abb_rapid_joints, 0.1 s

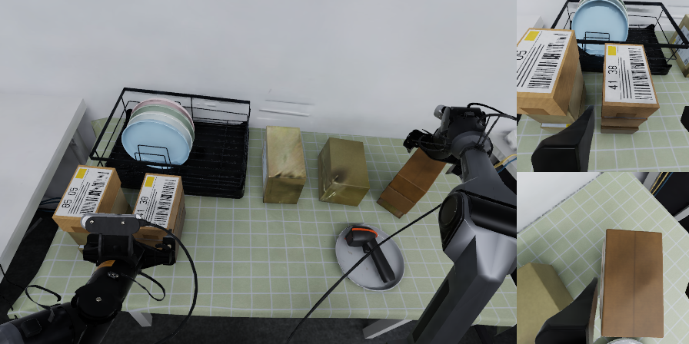R joints -25 122 -107 -14 55 27, 454 -566 199, 31 -35 -88, -73 -68 1, 99. L joints -49 75 -30 -93 -35 61, 287 139 195, 80 -11 -59, -13 -99 1, 99. Camera 0 4 765, 60 -16 -79, -12 -99 11
T_ROB_R: MoveAbsJ [-25.1,121.6,-106.6,-14.1,55.0,26.8], vmax, fine, tool0;
T_ROB_R: g_MoveTo 98.5;
T_ROB_L: MoveAbsJ [-49.5,75.1,-29.5,-93.2,-35.0,60.8], vmax, fine, tool0;
T_ROB_L: g_MoveTo 98.9;

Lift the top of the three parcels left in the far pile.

T_ROB_R: MoveAbsJ [-25.8,125.2,-108.9,-12.3,56.2,25.4], vmax, fine, tool0;
T_ROB_R: g_MoveTo 99.7;
T_ROB_L: g_MoveTo 99.6;
